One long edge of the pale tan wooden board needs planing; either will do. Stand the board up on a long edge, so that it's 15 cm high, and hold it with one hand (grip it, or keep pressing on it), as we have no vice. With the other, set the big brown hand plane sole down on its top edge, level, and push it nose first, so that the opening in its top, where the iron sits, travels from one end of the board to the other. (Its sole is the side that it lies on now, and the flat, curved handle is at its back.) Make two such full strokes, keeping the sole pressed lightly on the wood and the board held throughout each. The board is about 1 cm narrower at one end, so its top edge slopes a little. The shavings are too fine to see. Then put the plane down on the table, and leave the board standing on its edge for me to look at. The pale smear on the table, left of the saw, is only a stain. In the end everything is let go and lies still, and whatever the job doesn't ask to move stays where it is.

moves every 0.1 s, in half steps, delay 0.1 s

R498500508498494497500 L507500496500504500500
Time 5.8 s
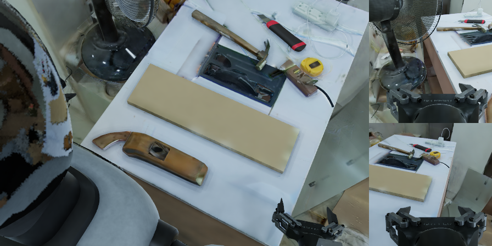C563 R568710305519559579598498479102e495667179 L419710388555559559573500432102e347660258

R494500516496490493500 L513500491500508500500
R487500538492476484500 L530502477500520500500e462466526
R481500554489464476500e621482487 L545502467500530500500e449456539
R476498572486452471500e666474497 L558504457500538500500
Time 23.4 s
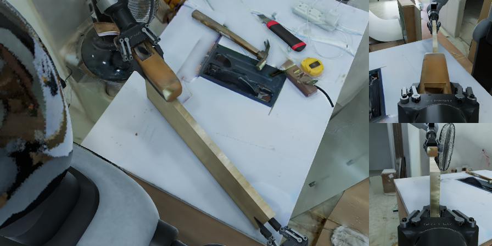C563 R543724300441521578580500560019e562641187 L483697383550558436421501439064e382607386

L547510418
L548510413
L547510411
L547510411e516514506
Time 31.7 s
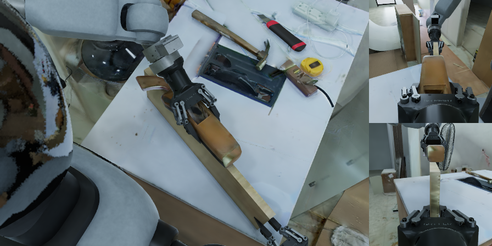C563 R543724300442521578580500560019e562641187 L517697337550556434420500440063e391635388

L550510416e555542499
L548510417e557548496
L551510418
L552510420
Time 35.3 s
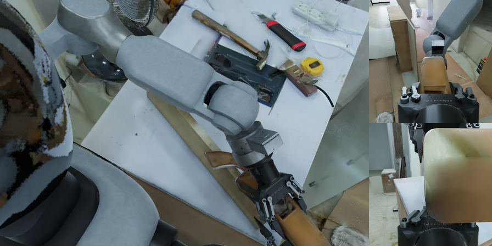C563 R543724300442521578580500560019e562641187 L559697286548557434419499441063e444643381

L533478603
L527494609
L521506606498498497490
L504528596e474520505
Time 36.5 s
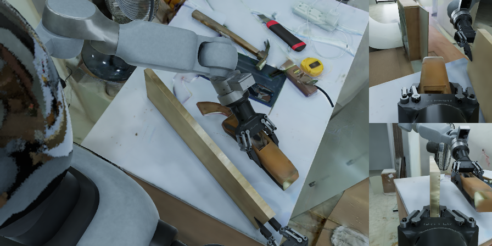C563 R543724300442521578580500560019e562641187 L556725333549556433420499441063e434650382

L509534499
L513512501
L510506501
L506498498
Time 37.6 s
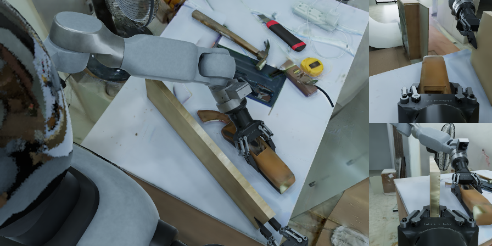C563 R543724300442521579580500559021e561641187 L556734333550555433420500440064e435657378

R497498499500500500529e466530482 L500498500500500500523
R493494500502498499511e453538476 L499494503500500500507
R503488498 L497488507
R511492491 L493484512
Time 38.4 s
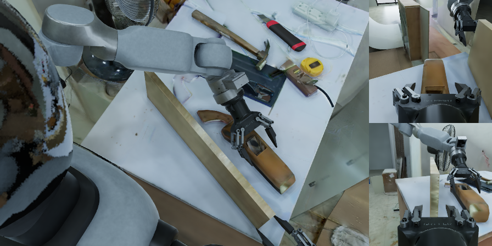C563 R547721295441521578580499560052e552646182 L553726337550554433420499440087e431654381

R535484448e468502481 L475424534e459478518
R524488457e464512483 L476432528e463486513
R515492476 L483454518
R507496486 L489470512
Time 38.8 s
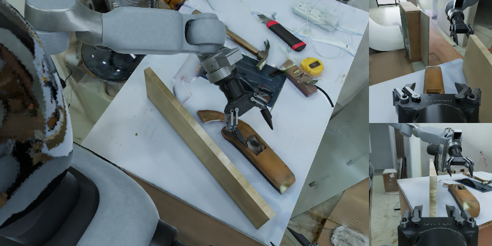C563 R553718287442521578580499560052e549645179 L549713344550554433420500440087e424649384

R499500488 L493488504
R498502489 L497494502
R498502489
R496500491
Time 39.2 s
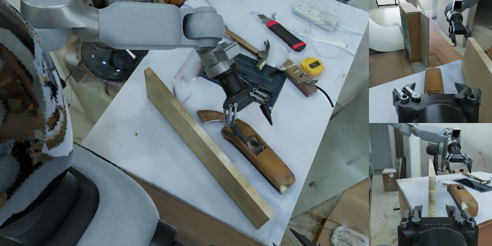C563 R554717286442521579580499560052e548644179 L548710345550554432420500440087e423648385

R498500494
hold
hold
hold
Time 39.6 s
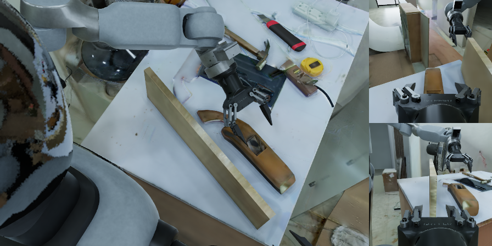C563 R554717285442521579580500560052e547645178 L548710345550554432420500440087e423648385

hold
hold
hold
hold
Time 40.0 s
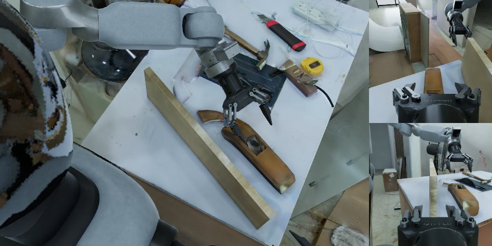C563 R554717285442521578580500560052e547645178 L548710345550554432420500440087e423648385

hold
hold
hold
hold
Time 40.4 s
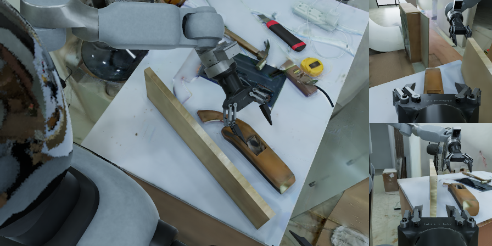C563 R554717285442521578580500560052e547645178 L548710345550554432420500440087e423648385

hold
hold
hold
hold
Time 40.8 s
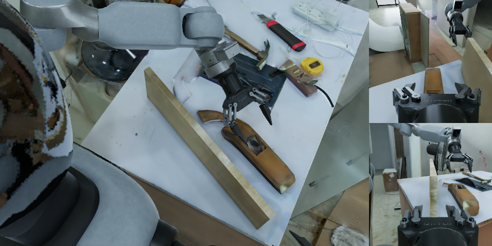C563 R554717285442521578580500560052e547645178 L548710345550554432420500440087e423648385

done
